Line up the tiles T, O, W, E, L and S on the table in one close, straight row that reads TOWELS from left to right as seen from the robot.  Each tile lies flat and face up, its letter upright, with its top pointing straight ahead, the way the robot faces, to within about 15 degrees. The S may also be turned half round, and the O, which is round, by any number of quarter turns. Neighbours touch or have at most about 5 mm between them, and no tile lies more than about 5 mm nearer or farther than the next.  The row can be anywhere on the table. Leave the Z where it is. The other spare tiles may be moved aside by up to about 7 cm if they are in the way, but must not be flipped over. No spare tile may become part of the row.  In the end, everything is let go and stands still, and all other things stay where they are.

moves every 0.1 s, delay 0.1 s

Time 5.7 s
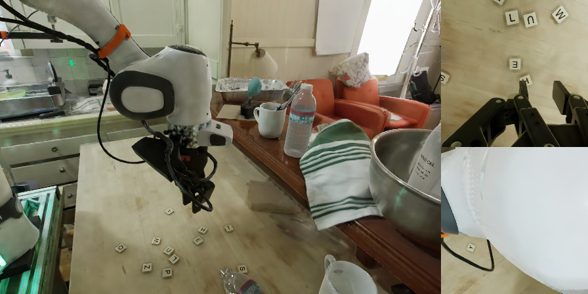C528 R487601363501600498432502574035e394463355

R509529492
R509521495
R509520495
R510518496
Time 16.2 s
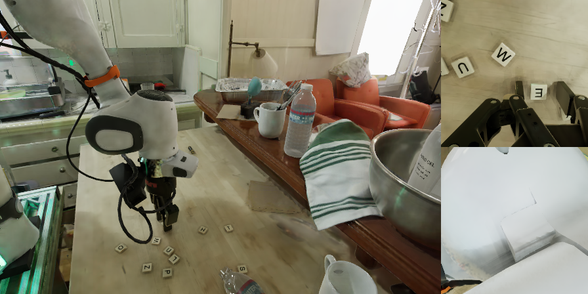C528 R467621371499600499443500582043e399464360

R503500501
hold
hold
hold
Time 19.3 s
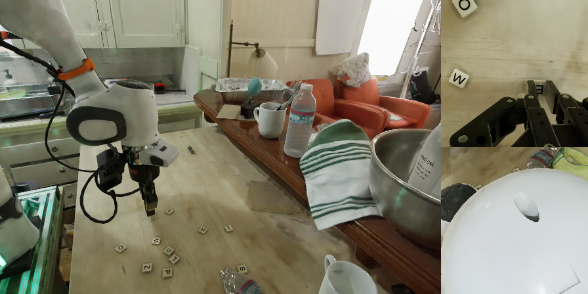C528 R455618379500600500455500589017e390462358

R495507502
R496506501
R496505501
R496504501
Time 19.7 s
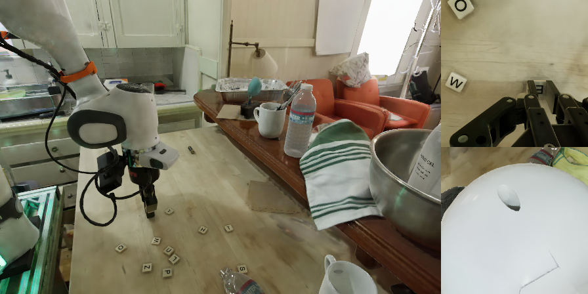C528 R455620379500600500456500590017e392462359

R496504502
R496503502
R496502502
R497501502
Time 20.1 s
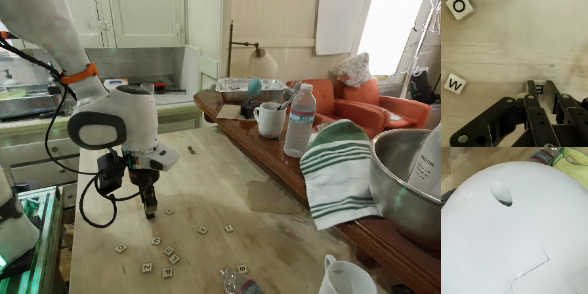C528 R455621379500600500456500590017e393462359

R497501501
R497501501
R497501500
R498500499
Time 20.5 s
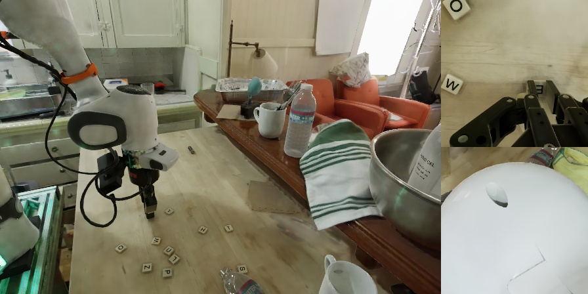C528 R454621380500600500455500589017e393462359

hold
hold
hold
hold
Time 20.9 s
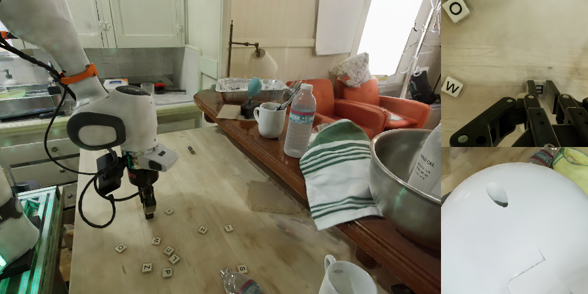C528 R454621379500600500456500590017e393462359

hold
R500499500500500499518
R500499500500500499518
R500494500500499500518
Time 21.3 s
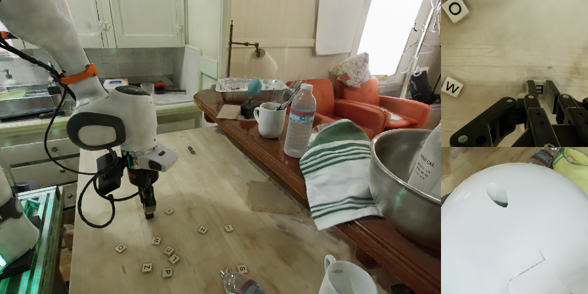C528 R454621379500600500457500590025e393462359

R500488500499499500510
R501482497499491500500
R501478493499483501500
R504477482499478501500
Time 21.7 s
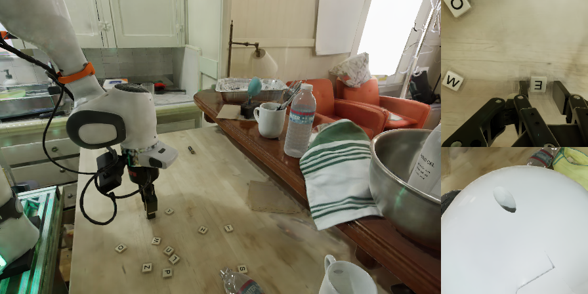C528 R455619380502600500451501587035e390462358

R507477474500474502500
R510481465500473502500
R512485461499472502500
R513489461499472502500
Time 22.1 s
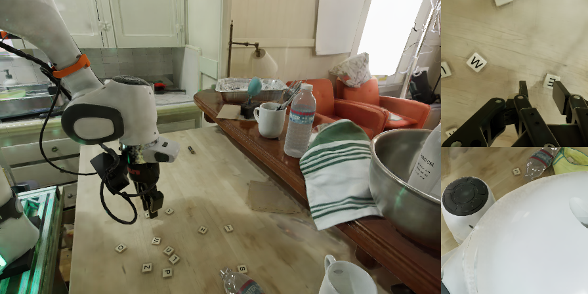C528 R458614373502600501431501573035e386461353

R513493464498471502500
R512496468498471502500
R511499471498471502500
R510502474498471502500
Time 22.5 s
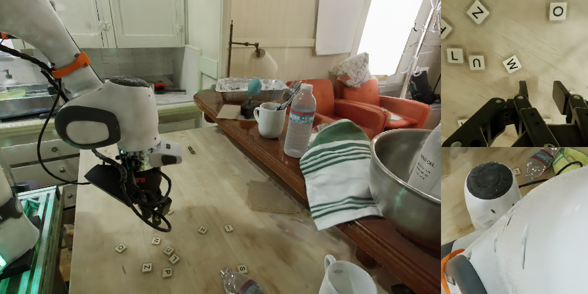C528 R461613364503600501414502551035e386461351

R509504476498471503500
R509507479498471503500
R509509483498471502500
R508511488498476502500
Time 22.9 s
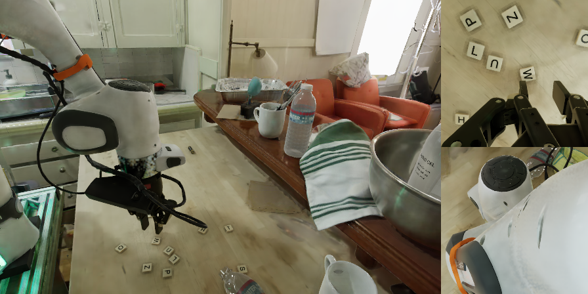C528 R462614358502600501403502525035e388461351

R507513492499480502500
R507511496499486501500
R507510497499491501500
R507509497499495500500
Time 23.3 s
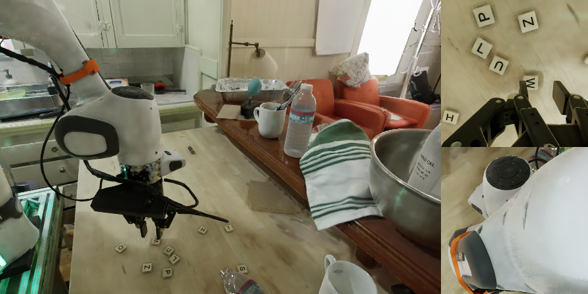C528 R462617357501600500401501510035e391462352

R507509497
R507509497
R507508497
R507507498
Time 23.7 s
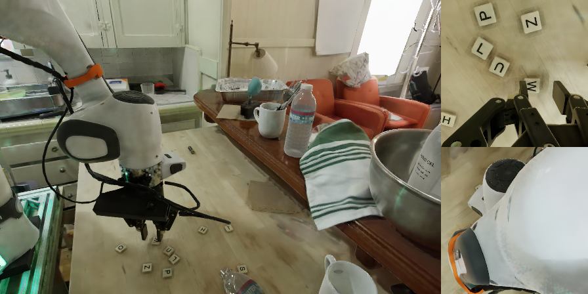C528 R462619357501600500400501509035e393462354

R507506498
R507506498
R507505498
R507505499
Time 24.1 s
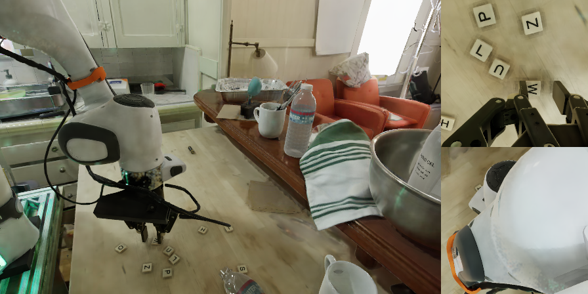C528 R462620357501600500400501509035e395463354

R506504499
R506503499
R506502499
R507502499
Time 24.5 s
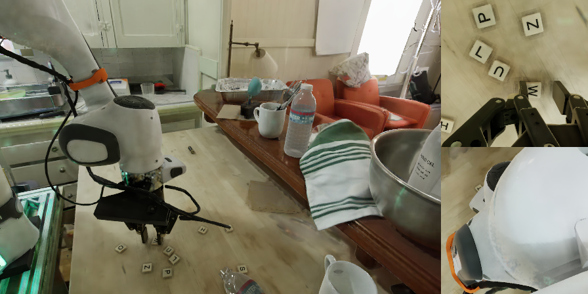C528 R463620357501600500400501509035e396463355

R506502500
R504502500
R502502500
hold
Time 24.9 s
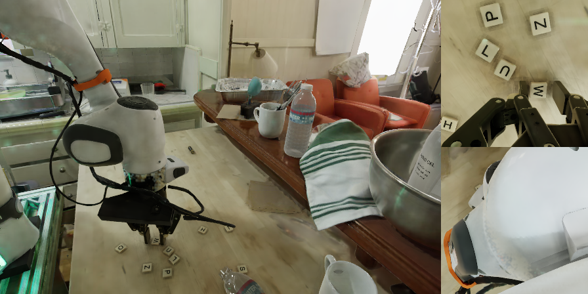C528 R464621357501600499400501508035e397463356

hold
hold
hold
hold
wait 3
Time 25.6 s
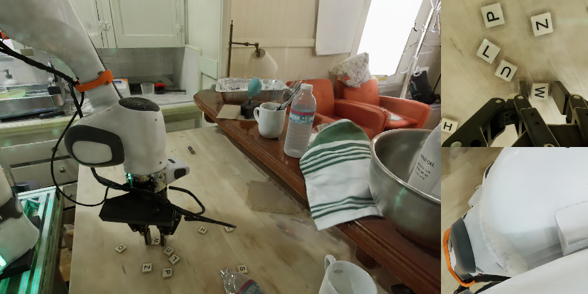C528 R464621356501600499400501508035e398464356

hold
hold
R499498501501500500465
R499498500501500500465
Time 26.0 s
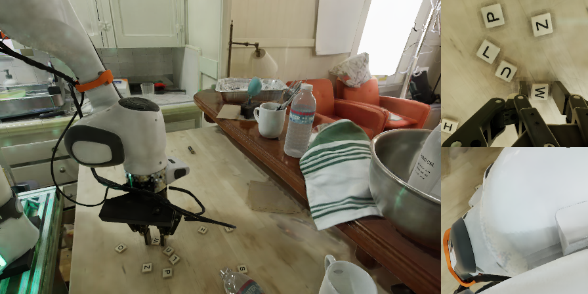C528 R464621356501600499400501508033e398464356

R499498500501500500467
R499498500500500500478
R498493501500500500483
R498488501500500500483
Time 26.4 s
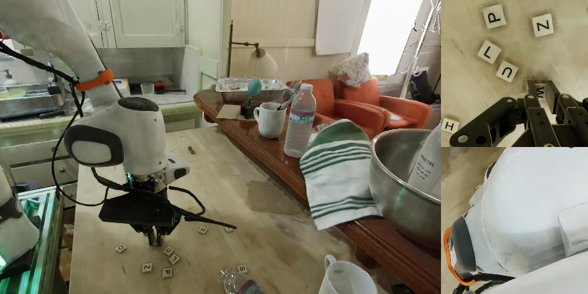C528 R465621356501600500400501507017e397463356

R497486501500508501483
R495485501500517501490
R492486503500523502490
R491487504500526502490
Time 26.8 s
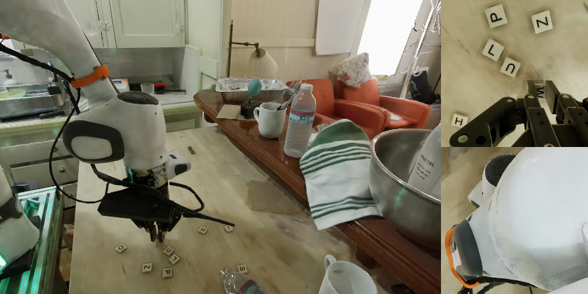C528 R466617357502600500402502519017e394462354

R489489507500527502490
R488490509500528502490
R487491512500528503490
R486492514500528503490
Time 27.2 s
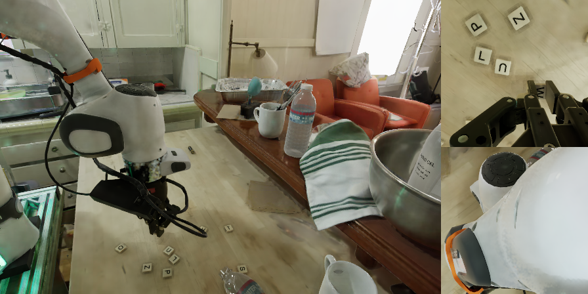C528 R465615360502600500411502545017e390461352

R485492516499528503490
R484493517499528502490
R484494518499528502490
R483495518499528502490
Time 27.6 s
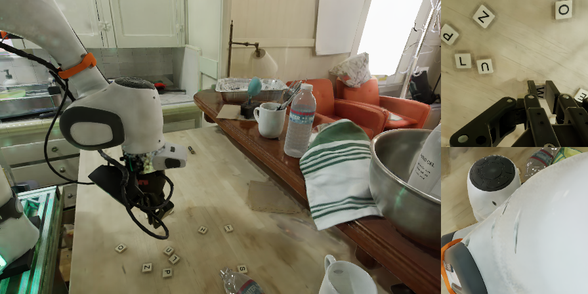C528 R462613365502600501427501568017e387461352

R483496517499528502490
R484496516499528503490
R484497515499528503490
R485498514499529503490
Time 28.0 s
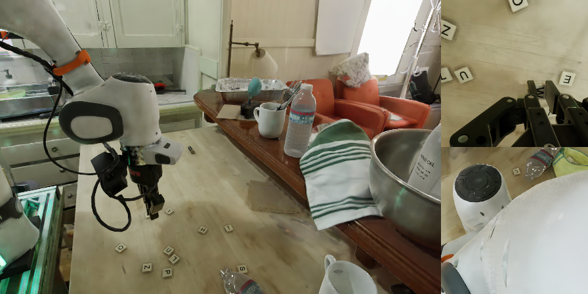C528 R459612371502600501448501585017e384460353

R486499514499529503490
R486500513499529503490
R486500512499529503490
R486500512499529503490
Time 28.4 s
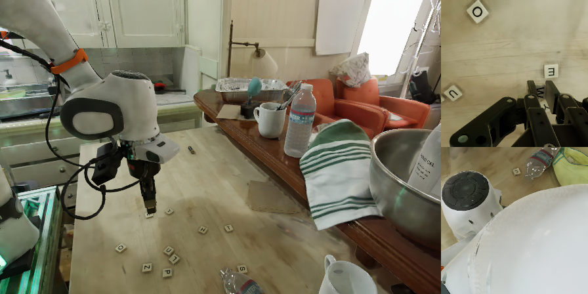C528 R457612376502600500473500596017e383460353

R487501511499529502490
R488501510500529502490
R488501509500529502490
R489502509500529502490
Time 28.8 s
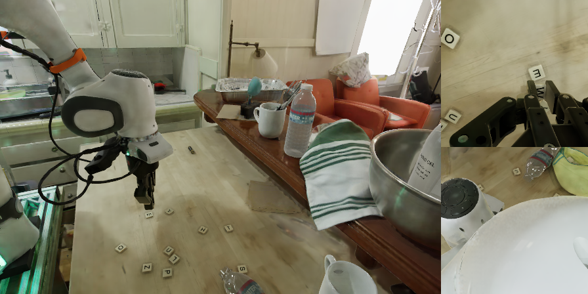C528 R455612380501600500501500600017e383460355

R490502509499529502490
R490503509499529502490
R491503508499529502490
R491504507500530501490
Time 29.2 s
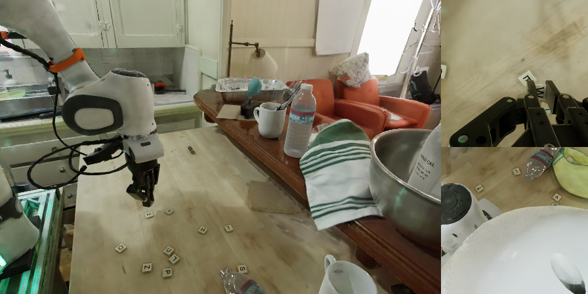C528 R453612382501600500529500596017e382460356

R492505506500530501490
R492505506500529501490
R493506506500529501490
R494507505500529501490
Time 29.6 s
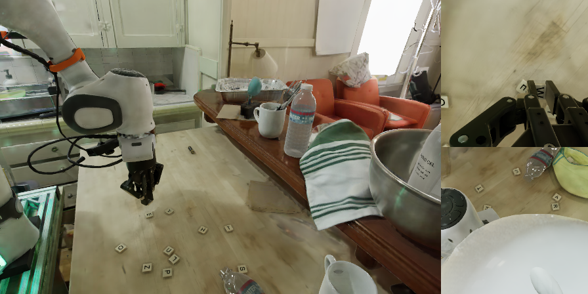C528 R452613384501600500555499584017e382460356

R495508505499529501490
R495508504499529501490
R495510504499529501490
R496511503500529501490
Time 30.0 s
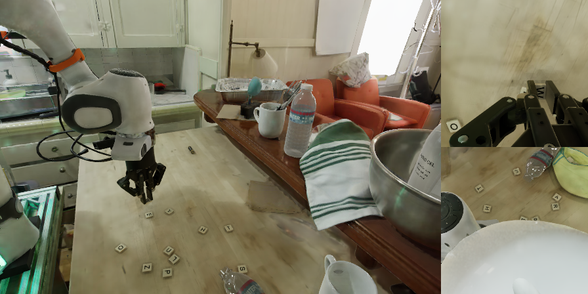C528 R451613386501600500576499565017e382460357

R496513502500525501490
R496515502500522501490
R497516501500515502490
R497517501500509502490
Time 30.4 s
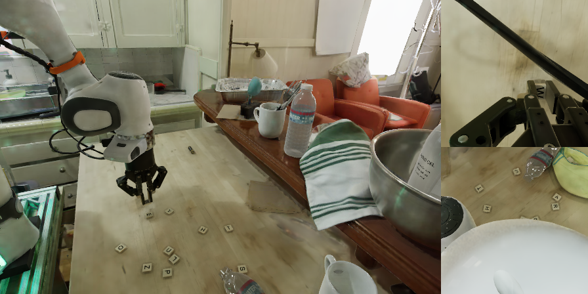C528 R451615386501600500588499548017e384460358

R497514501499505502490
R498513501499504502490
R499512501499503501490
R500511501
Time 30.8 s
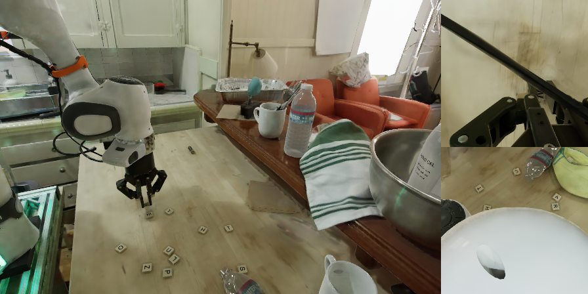C528 R450617386501600500589499545017e386461359

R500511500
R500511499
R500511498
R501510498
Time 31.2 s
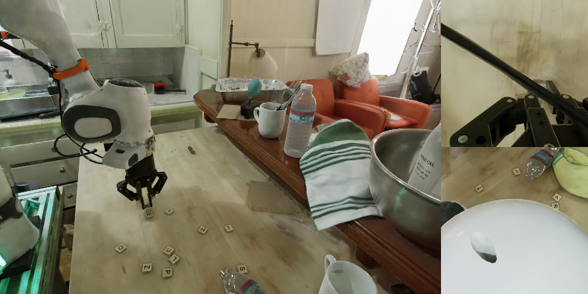C528 R451619385501600501590499544017e388461360

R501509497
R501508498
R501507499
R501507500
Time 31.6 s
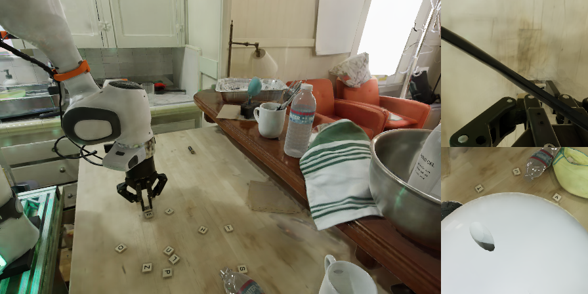C528 R451619385501600500590499544017e389462360

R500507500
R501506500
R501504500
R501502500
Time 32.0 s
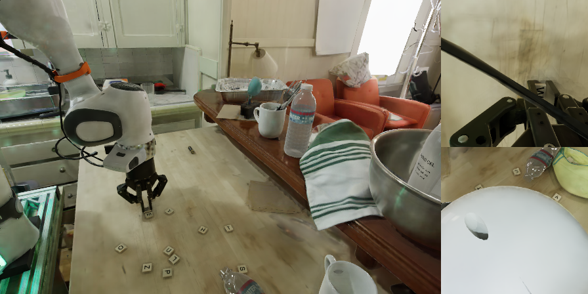C528 R451621385500600500590500544017e391462360

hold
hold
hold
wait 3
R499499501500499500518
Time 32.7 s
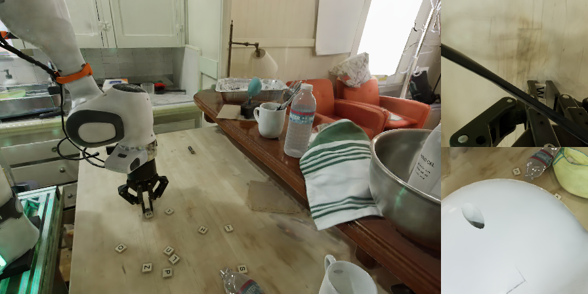C528 R451621384500600499590500543017e392462361

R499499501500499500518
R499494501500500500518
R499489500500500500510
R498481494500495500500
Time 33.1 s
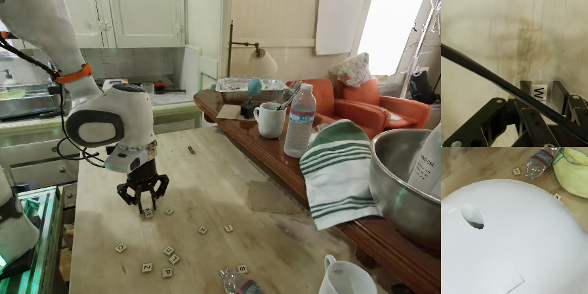C528 R451621385500600500590500544035e391462360

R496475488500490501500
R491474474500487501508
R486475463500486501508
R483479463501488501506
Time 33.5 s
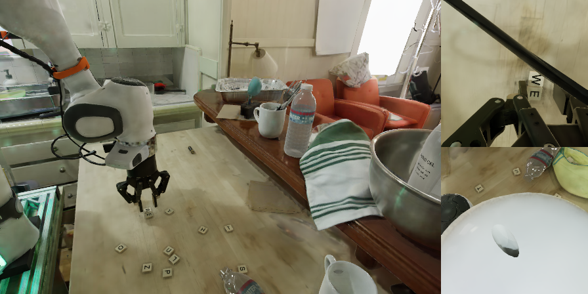C528 R452616380501600499585500552044e385461357

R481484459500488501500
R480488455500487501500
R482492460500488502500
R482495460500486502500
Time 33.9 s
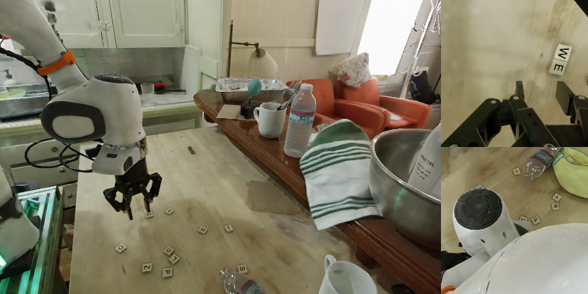C528 R449613368501600500579499561043e377460353

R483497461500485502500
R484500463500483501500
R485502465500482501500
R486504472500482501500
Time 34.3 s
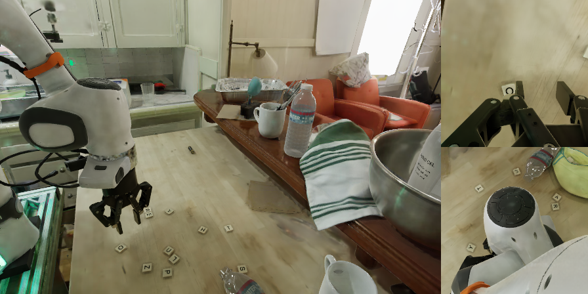C528 R447614357500600499569500572043e374460348

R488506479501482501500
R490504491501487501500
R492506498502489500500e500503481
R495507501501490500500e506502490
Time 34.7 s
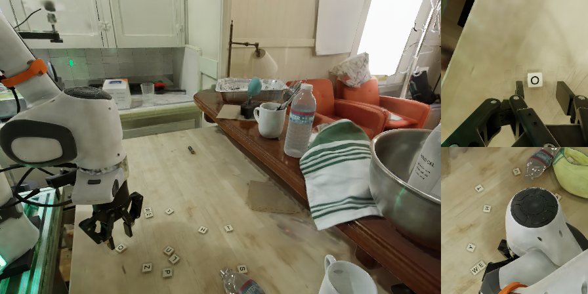C528 R445616351499600498558502581043e375460342

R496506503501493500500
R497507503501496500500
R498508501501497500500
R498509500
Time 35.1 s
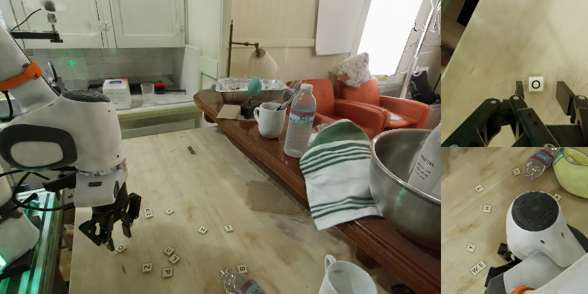C528 R444617352500600499555501584043e376461341

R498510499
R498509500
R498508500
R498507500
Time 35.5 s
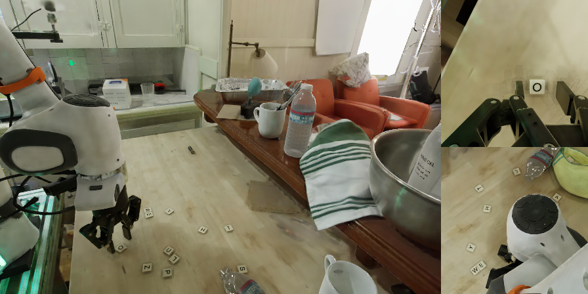C528 R444619351500600499554501584043e379461342

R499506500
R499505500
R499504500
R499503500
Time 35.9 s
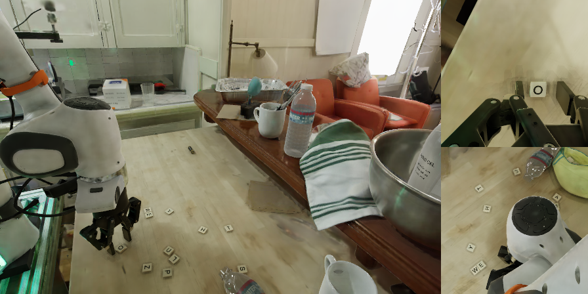C528 R444620351500600499554501584043e381461343

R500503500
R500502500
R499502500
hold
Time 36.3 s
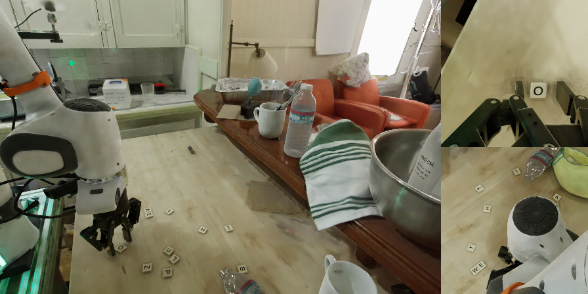C528 R444621351500600499553501584043e382461343

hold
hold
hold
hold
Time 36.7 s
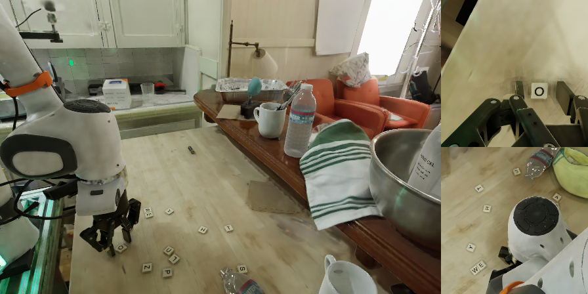C528 R444621351500600500553501585043e383461343

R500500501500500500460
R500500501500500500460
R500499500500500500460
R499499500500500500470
